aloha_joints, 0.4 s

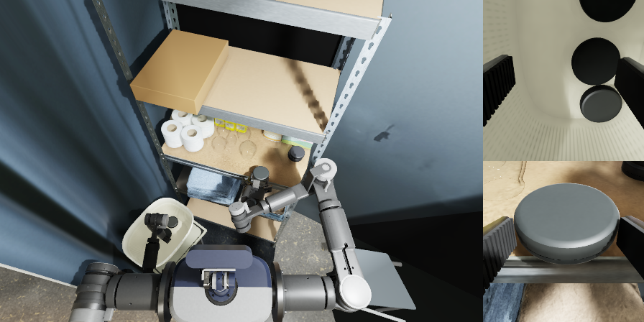R joints 3 97 -4 -107 37 122 113, 511 -150 46, 87 -25 -43, -27 -96 2, 71. L joints -85 -104 97 -105 16 99 -148, 358 383 -424, 3 2 -100, 57 82 3, 71. Camera -103 -34 1136, 54 -2 -84, 0 -100 3
[-1.482, -1.823, 1.685, -1.835, 0.286, 1.733, -2.578, 0.94, 0.058, 1.689, -0.063, -1.860, 0.641, 2.137, 1.976, 0.95]

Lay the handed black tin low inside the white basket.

[-1.778, -1.873, 1.524, -1.664, -0.005, 1.961, -2.656, 0.78, -0.028, 1.860, -0.143, -1.871, 0.579, 2.067, 2.011, 0.86]
